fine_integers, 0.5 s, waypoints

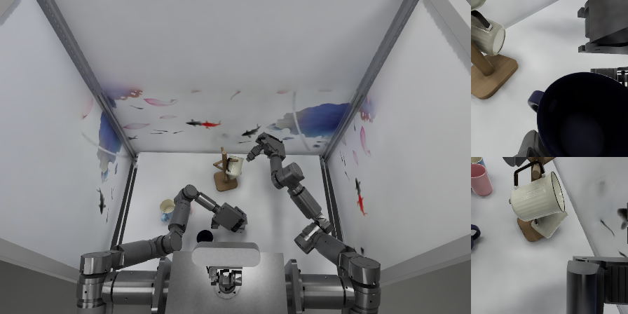R 635 -118 307, -1 64 -77, -75 51 43, 124, tips -61 -27 152, -103 -169 146, -78 -190 142, -6 -90 64. L 394 3 85, 60 10 -79, -10 -97 -20, 71, tips -58 69 138, -77 161 130, -39 153 127, -11 105 32. Camera -106 -17 1418, 54 0 -84, 2 -100 1
63461,-11765,30666,-11182,24885,8970,12400,-6144,-2742,15223,-10266,-16929,14611,-7824,-18967,14223,-563,-8999,6389,39448,280,8454,-28192,2391,-9337,7067,-5793,6885,13773,-7692,16130,13032,-3864,15295,12703,-1122,10491,3177

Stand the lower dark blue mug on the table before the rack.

63475,-11776,30678,-11189,24889,8961,12400,-6190,-2687,15239,-10296,-16970,14603,-7859,-19017,14211,-563,-8997,6384,39412,264,7873,-28217,2304,-9267,5600,-5696,6812,13796,-7661,16072,13029,-3844,15246,12691,-1105,10488,3233
